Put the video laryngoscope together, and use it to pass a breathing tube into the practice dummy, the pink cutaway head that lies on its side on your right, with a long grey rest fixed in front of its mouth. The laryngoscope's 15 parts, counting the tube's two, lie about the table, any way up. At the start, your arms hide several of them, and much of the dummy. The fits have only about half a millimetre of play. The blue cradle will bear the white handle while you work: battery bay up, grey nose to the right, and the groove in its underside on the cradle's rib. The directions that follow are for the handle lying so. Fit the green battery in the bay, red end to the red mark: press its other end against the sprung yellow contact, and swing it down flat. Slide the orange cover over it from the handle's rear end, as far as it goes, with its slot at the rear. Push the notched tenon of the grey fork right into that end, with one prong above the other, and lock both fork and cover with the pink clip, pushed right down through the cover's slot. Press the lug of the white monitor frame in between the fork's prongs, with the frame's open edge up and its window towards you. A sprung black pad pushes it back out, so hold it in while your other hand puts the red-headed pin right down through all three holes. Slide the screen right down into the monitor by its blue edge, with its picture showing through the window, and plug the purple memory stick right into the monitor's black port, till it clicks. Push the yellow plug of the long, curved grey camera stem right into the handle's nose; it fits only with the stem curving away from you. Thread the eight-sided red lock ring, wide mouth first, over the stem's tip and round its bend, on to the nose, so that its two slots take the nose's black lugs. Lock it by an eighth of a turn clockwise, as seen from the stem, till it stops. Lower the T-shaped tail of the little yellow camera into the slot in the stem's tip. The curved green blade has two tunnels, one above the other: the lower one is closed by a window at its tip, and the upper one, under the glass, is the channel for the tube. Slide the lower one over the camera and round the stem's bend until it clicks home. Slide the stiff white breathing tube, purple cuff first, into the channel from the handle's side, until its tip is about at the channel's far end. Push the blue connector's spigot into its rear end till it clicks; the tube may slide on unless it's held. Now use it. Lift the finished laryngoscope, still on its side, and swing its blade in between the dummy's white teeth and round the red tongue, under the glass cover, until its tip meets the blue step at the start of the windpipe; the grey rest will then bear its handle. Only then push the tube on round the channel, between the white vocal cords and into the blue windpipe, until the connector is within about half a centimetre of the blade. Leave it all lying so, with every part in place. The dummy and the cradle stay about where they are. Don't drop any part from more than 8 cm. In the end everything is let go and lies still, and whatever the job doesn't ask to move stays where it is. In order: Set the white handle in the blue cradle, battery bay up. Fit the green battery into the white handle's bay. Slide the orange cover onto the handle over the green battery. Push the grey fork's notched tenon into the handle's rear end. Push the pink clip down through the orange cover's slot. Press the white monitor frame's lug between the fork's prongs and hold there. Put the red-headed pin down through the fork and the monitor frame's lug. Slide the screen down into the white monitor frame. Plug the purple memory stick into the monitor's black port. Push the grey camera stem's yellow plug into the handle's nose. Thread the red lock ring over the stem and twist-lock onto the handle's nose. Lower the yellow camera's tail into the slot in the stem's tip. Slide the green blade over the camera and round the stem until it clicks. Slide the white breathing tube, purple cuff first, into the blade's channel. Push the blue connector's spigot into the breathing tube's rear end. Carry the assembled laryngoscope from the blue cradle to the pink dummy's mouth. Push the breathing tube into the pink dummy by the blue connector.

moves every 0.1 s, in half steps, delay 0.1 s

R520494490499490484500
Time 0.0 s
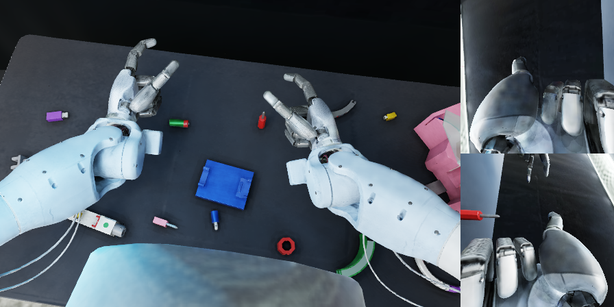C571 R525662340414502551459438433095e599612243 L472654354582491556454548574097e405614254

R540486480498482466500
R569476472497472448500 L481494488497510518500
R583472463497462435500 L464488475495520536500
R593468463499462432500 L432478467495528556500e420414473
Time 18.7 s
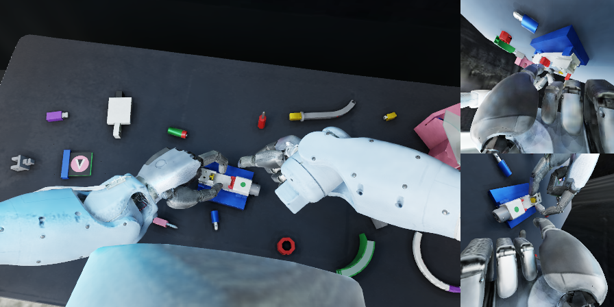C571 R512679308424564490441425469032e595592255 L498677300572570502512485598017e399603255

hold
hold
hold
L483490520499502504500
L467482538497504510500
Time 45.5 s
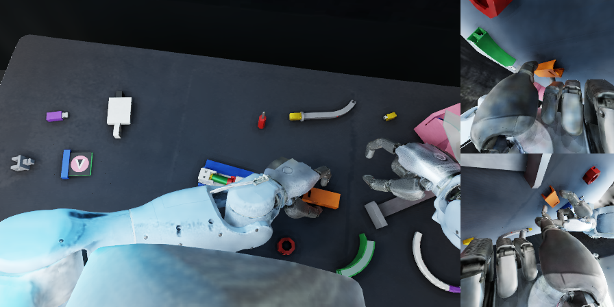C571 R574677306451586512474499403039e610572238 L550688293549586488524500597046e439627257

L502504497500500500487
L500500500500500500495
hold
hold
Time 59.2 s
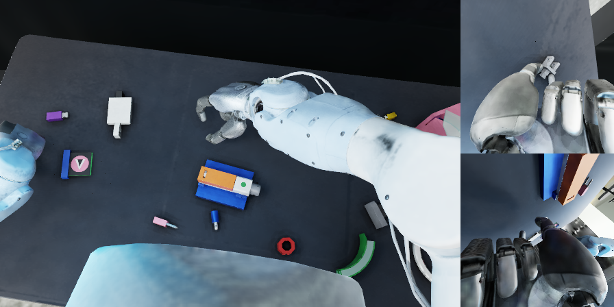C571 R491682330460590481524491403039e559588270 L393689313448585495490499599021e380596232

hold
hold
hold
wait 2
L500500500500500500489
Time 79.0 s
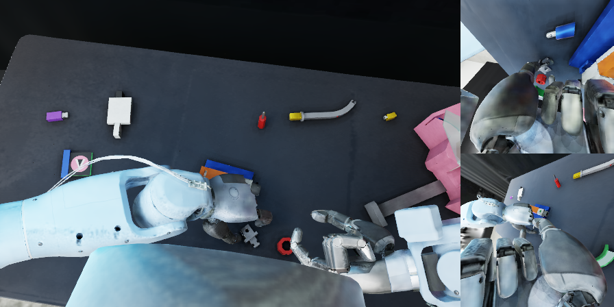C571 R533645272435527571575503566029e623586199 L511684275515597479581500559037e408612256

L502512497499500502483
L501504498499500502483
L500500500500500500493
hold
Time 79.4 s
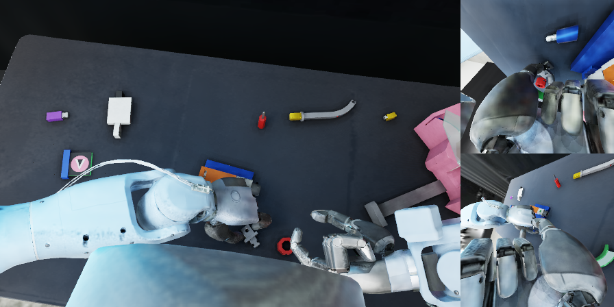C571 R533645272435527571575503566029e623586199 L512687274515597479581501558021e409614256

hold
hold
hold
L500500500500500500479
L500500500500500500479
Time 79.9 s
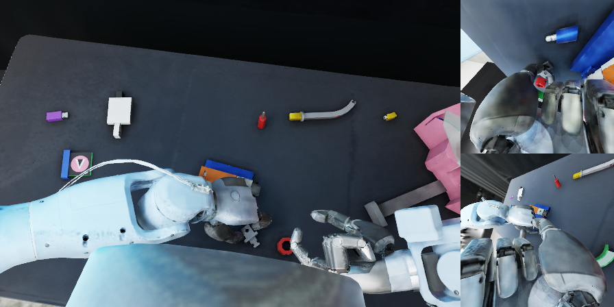C571 R533645272435527571575503566029e623586199 L512687274515597479581500559019e409614256

L500500500500500500485
L500500500500500500486
L500500500500500500486
L500490500
L500478500
L500470500
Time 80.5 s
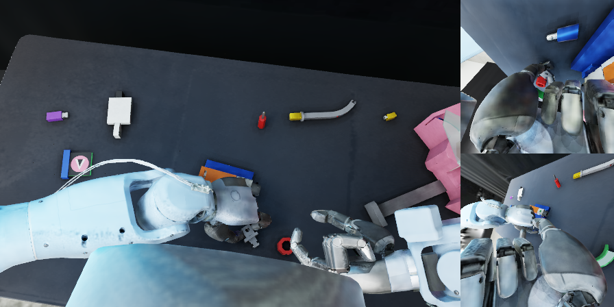C571 R533645272435527571575503566029e623586199 L512685274515597479581500558017e408613256

L500468500
L499474502
L499482502
L499490502
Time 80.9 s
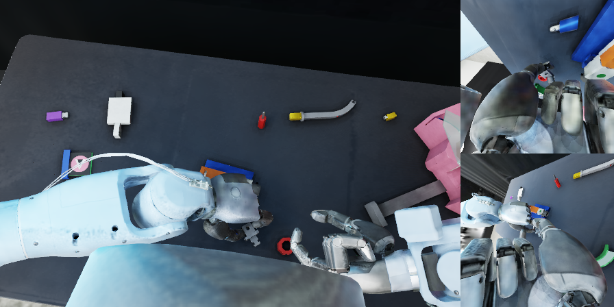C571 R533645272435527571575503566029e623586199 L512679274515597479581500558017e407611257

hold
hold
hold
R496498512516492489500 L473492510500494500490
R491496526530484477500 L447486520500488500490
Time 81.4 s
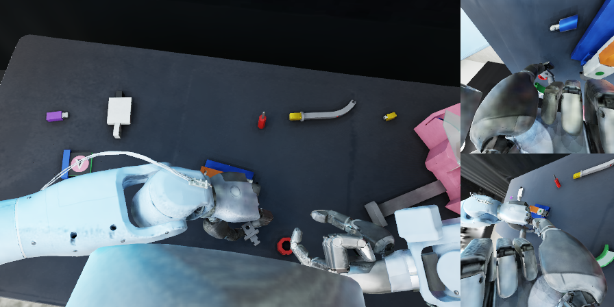C571 R533645272435527571575503566029e623586199 L512679275515597479581500558017e407611257

R483492540549478465500 L417478537500480500490
R478492549564472455500 L397472547501474498490
R476492552568470453500 L391478558501466498490
R475492554567470455500 L395486563500460500490
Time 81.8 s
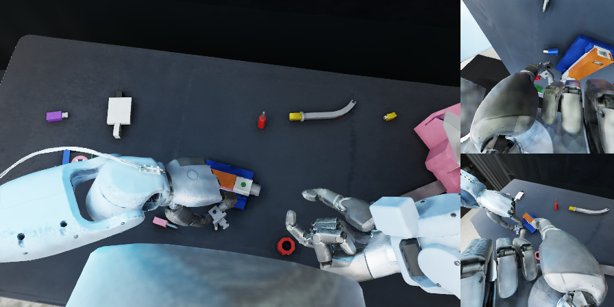C571 R529645281429519568555455570029e622586208 L493673283519596482570500571017e393604248

R473494552565470457500 L406500572500452500490
R472496554565468457500 L415510579501446498490
R469502554564464458500 L455528569501450498490
R465506554564462461500 L492538557500456500490
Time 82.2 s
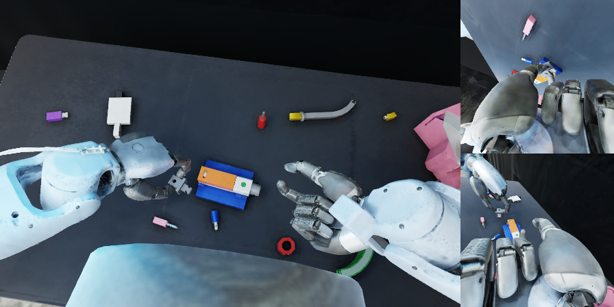C571 R525644291420514559522416549029e620586219 L476673297524596489545499589017e386601240

R462514554563458463500 L517536538498470499490
R459518554560454463500 L524532525501480498490
R454526558559450465500 L514518511501490498490
R450532560558446466500 L504504501
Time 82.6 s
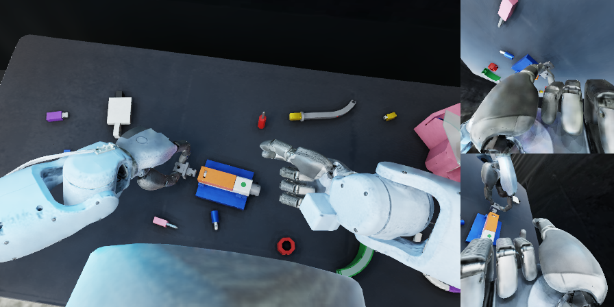C571 R518647304409515539486401505029e613585233 L477680306527596496521498598017e390607243

R448534556557444468500
R448534556557444468500
R450536550554444465500
R452538544550442463500
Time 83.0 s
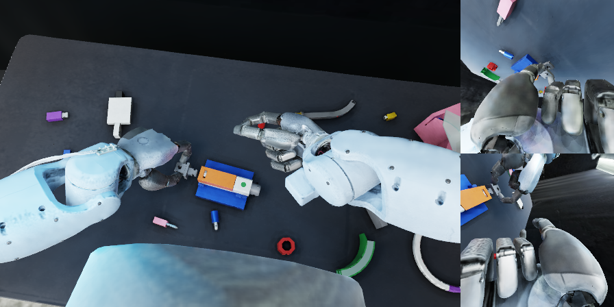C571 R508655317405529509471417453029e601584250 L478681306527596496520498598017e390607243

R458540536549442459500
R460542530547442458500
R460542523544440455500
R462544517542440454500
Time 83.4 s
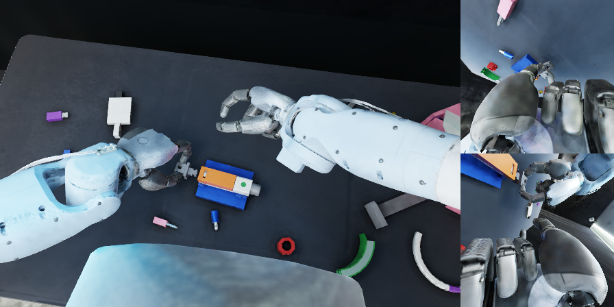C571 R499663326419557486479450416029e584582262 L478681306527596496520498598017e390607243

R465544514541440453500e417498527
R466546509540442450500e416500522
R471542506535448454500
R474536505530454460500
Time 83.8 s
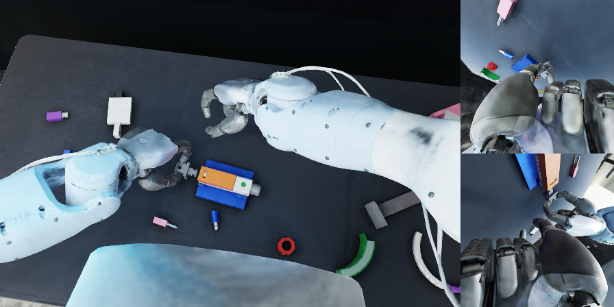C571 R491674329458589481512484402029e564581269 L478681306527596496520498598017e390607243

R481526506523466472500
R485520504517476480500
R494510501507488490500e494512501
R498502499e510512500
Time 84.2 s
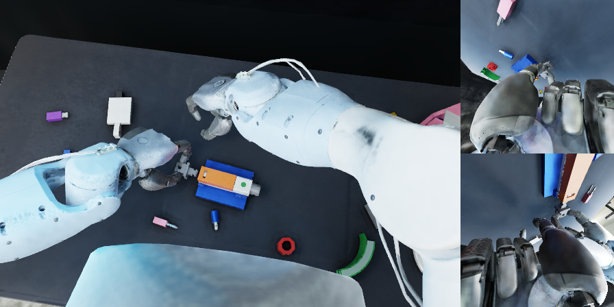C571 R487678330480597488532495405029e553581270 L478681306527596496520498598017e390607243

R506502502
hold
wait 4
L507500498
L512500497
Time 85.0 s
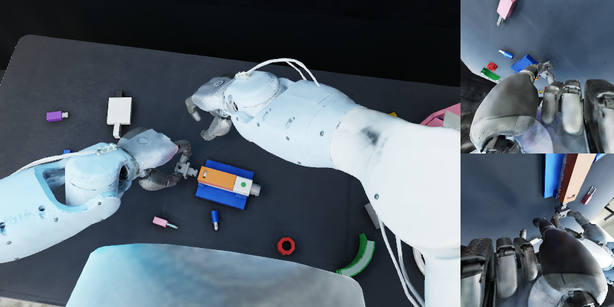C571 R488679330480597488533495406029e554582270 L478681306527596496520498598017e390607243

L514502495
L511502496
L507500498
hold
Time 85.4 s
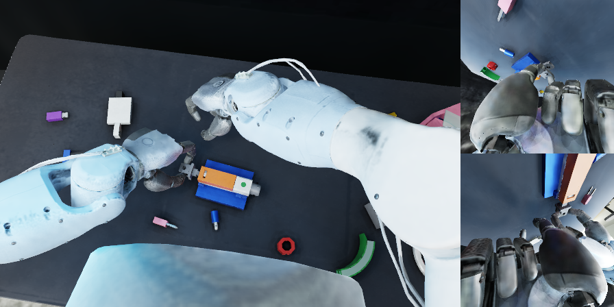C571 R488679330480597488533495406029e554582270 L480681306527596496520498598017e391608244

hold
hold
L504502498
L510500497
L512500497
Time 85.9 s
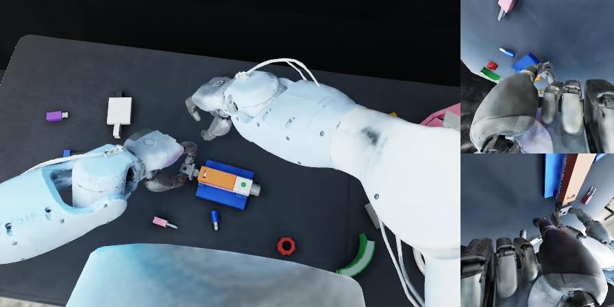C571 R488679330480597488533495406029e554582270 L481681306527596496520498598017e392608244

L512500497
L512500497
L514500495
L508500496
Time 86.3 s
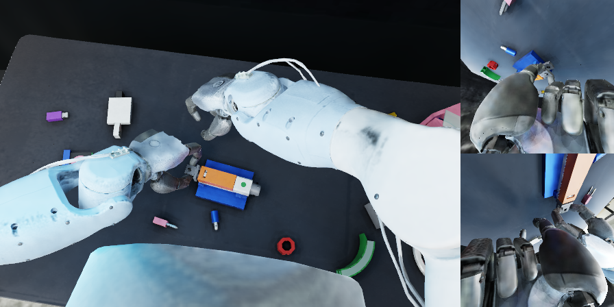C571 R488679330480597488533495406029e554582270 L483681305527596496520498598017e393609245

hold
hold
hold
L500500500499500502517
L500500500499500502517
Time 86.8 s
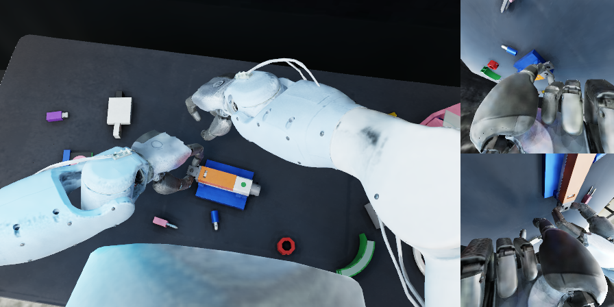C571 R488679330480597488533495406029e554582270 L484681305527596496520498598017e393609245

L500500500500500500515
hold
hold
hold
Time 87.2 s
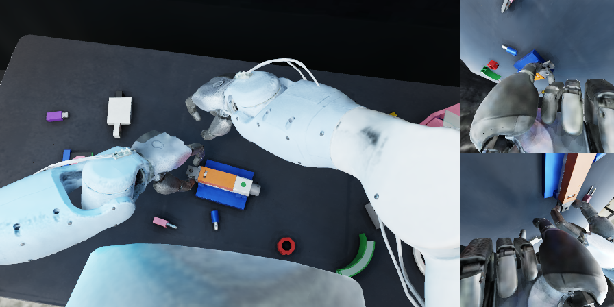C571 R488679330480597488533495406029e554582270 L484681305527596496520499598029e393609245

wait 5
L494482501
L490466503
L476450489500502500500
L464440471500504500500
L445470441499508502500
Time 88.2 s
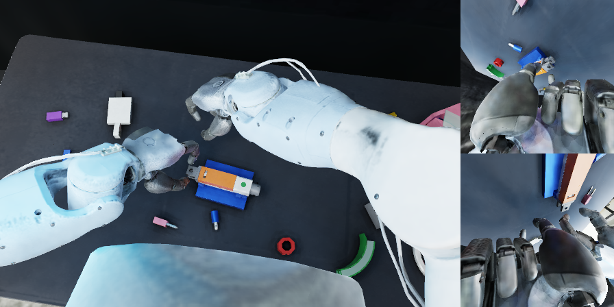C571 R488679330480597488533495406029e554582270 L481673302527596495521499598029e389605242

L432504414498512503500
L438532416498510503500
L449542431499508502500
L465540451499506502500
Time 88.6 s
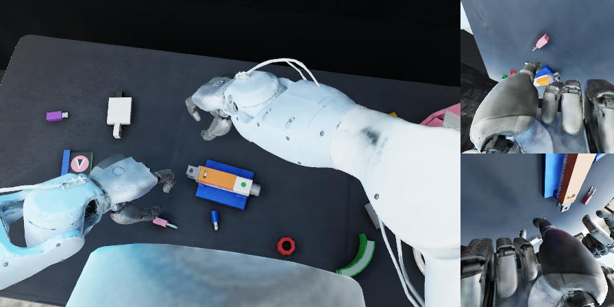C571 R488679330480597488533495406029e554582270 L470673288525596493528499596029e380598231

L474534468499504502500
L489518484
L496504495
hold
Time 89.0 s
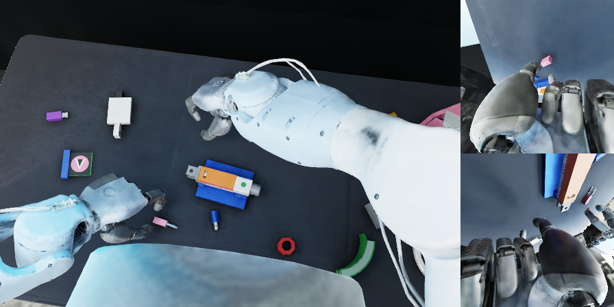C571 R488679330480597488533495406029e554582270 L464680281524597491531500595029e378597227

hold
L502512501
L504522501
L506536499
L506542499
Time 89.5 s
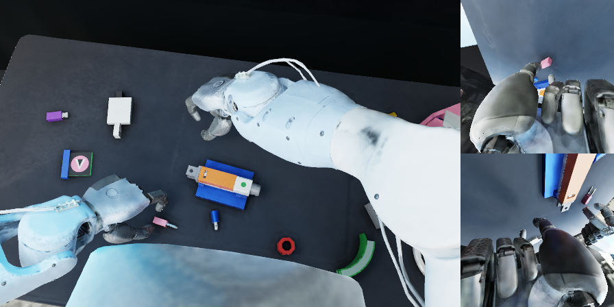C571 R488679330480597488533495406029e554582270 L465683281524597492531500595029e379598228

L505536496
L505526496
L503514500498500499483
L502508501498500499483
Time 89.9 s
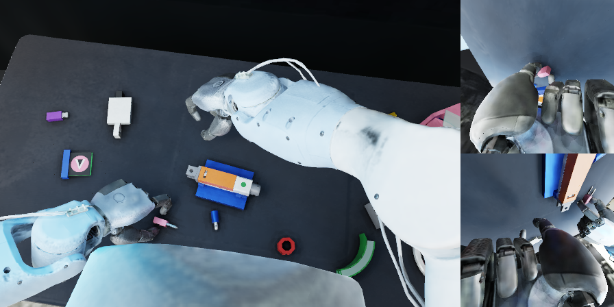C571 R488679330480597488533495406029e554582270 L466689280525597491531500595026e380602230

L500504500500500500479
L501500498500500500488
L500500500500500500494
L500500500500500500494
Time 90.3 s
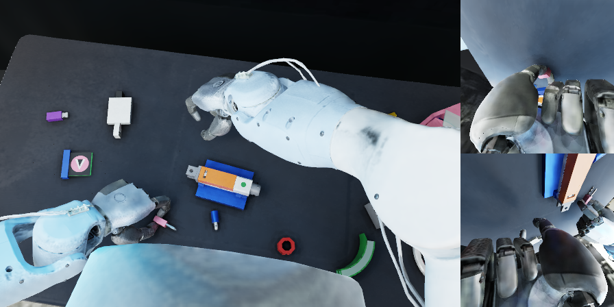C571 R488679330480597488533495406029e554582270 L466690280525596491531501595009e381602230

L500500500500500500494
L500490500
L500480500
L499472502
L499468502
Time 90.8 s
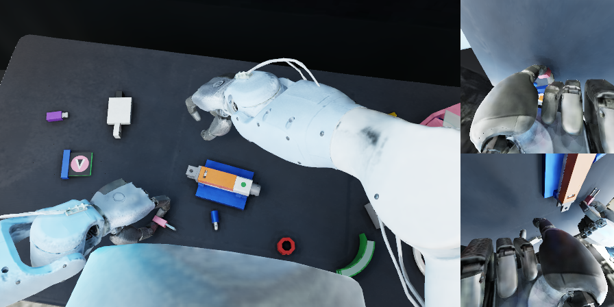C571 R488679330480597488533495406029e554582270 L466687280525596491532501595009e380601230

L499472502
L499480502
L499492502
hold
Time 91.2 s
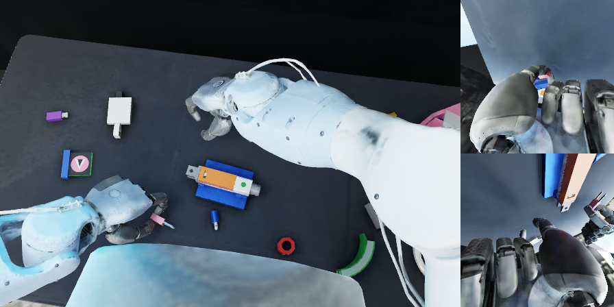C571 R488679330480597488533495406029e554582270 L466682280525596491532501595009e379599228

hold
hold
R495500494504500491500
R491500486510498483500
R487498478512496477500 L501492496486490492494
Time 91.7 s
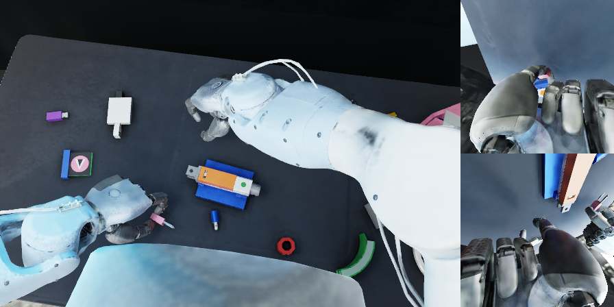C571 R487679330485598490532496405029e553581270 L466682280525596491532501595009e379598228

R487498478514496475500e490486500 L503484492472480481494
R487498480512496481500e503500500 L507478490456470469494
R494500485507498488500 L510472487443462462494
R498500493503500492500 L508470486442460461494
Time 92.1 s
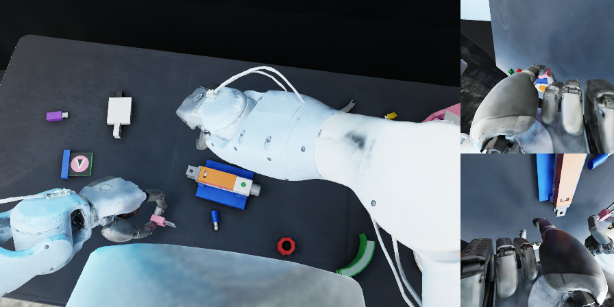C571 R485679326499600498534499406029e551578270 L467679279540588476519517597009e378598227

L508470486442460461494
Re522520501 L510472490439460461494
Re526524502 L510474493439460461494
L512476497440460463494
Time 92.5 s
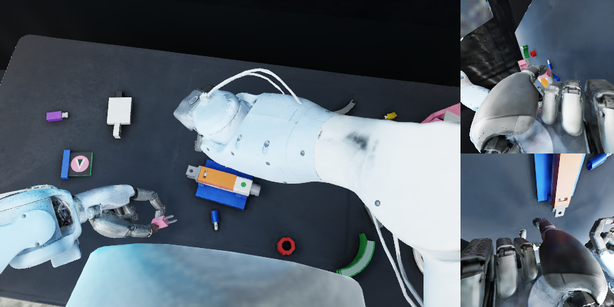C571 R484678325503600500535499406029e552579270 L469672277573556460502557582009e377597225

L514476498439460464494
L516478502439460464494
Re516516499 L518482506439460464494
Re518520499 L522484511436460465494
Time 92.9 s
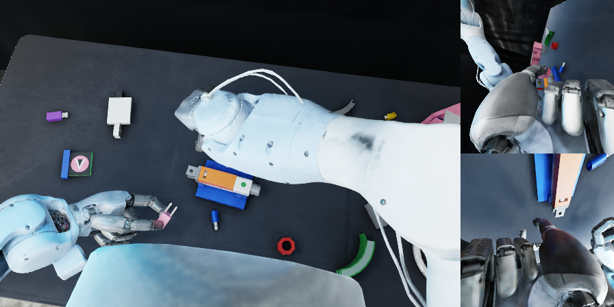C571 R485678325503600500534499406029e554580270 L472667278596510473503590544009e377599224

L522484514436460465494
L524486518438460466494
L524490521437462467494
L523492522435462466494
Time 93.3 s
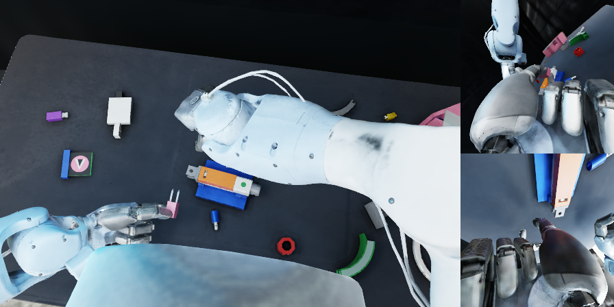C571 R485679325502600500534499406029e556583270 L476664282597479507521598501009e378602224

Re513516500 L523494522435462466494
Re516520499 L524498525434464468494
L522500527434464468494
L522502527434464468494
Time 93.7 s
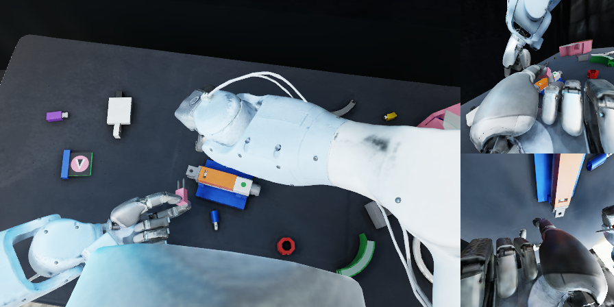C571 R485679325503600500534499406029e558585270 L481663288582469547550580466009e380607225

L521506528434466468494
L519510532434466468494
L518514533432466467494
Re511514498 L519516534432468467494
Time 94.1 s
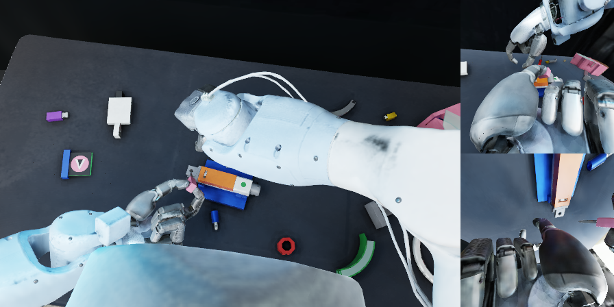C571 R485679325503600500534499406029e558585270 L485665294559484579577542451009e383612226

Re511516498 L519516534432468467494
L516512532440472470494
L514512528446476475494e518514516
L510510520460482483494e514510515
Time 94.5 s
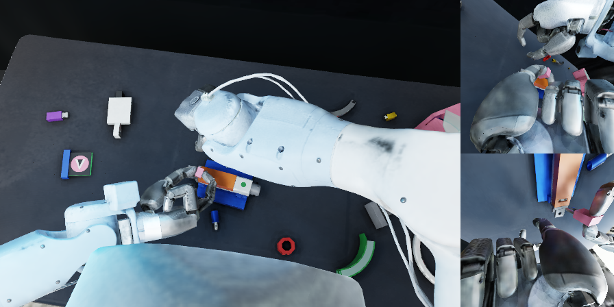C571 R485679325503600500534499406029e559587270 L488668301539514591592499461009e388618228

L508504513474488488494
L505504506488494493494
Re506508499
Re506508499
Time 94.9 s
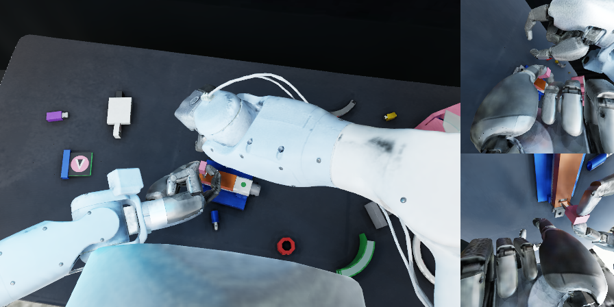C571 R485679325503600500534499406029e559587270 L489669303533526591594486470009e389619230

hold
hold
hold
L500506500
L500514500500504500494
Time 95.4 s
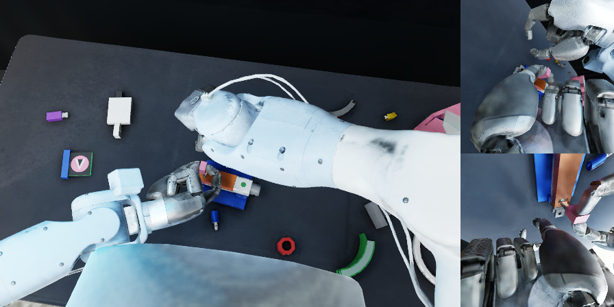C571 R485679325503600500534499406029e560588269 L489670303533526591594486469009e390619230

L501514498
L500510500
L500506500
hold
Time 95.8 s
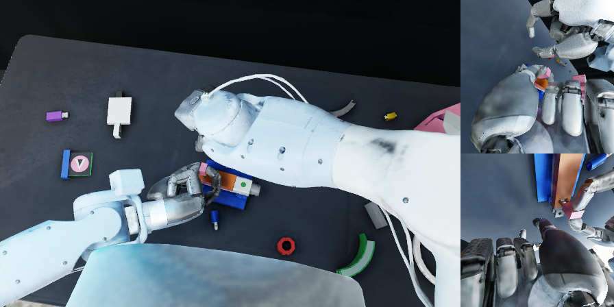C571 R485679325503600500534499406029e560588269 L489672303535526590594486468009e390620230

hold
hold
L500506500
L500512500
L500514500
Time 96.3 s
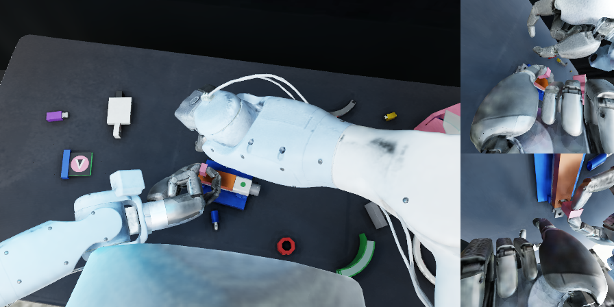C571 R485679325503600500534499406029e560588269 L489673303535526590594486468009e390620230

L500514500
L500514500
L500514500
L500508500
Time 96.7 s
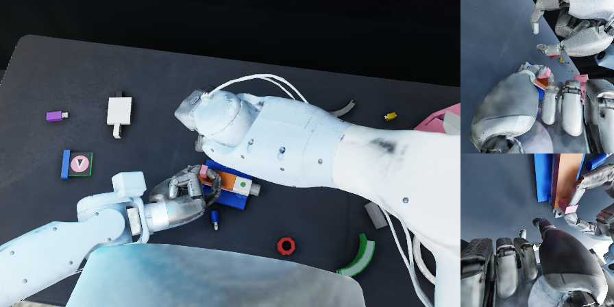C571 R485679325503600500534499406029e560588269 L489676303535526590594486468009e391621230

hold
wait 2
L500500500500500500517
L500500500500500500517
L500500500500500500513
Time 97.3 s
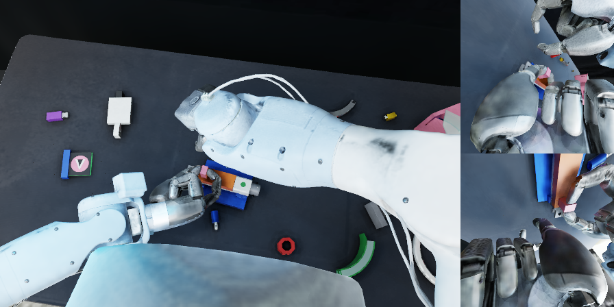C571 R485679325503600500534499406029e560588269 L489677303535526590594486468009e392622230

hold
hold
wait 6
L496488489
L492474477
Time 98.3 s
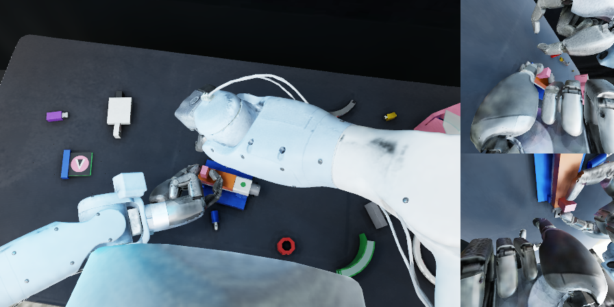C571 R485679325503600500534499406029e560588269 L489676303535526590594486468021e391621230

L474456478508500506500
L459440481517502510500
L432430504536506522500
L414424525550510533500
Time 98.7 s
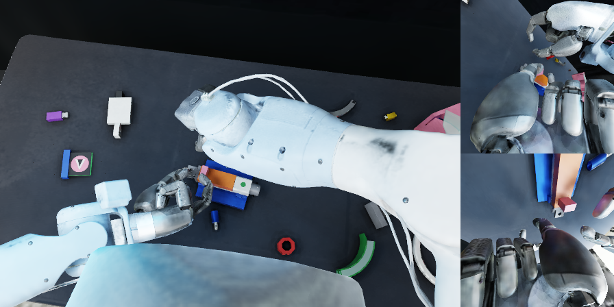C571 R485679325503600500534499406029e560588269 L485668298535522591594492466021e385615227

L414432535558512536505
L421442535560514537505
L430454533563518540521
L436462535564522541519
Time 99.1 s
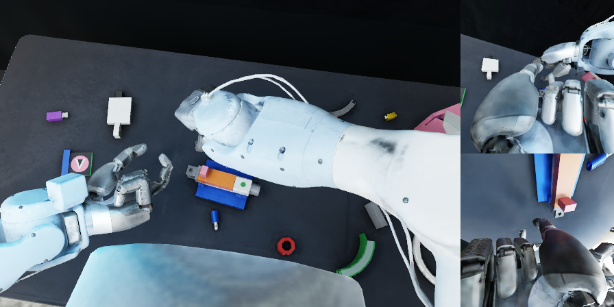C571 R485679325503600500534499406029e560588269 L466652306544490589585537463029e377601222

L441472535564524541527
L444476535564524541519
L449480531564526541527
L450484533563528543519
